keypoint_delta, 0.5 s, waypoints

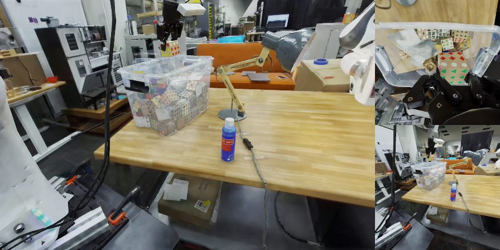R -88 92 858, -24 95 19, -58 2 -82, 58. Camera 457, -3 49 87, 100 6 0

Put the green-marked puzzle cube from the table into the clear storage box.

R492499516480504460524501525
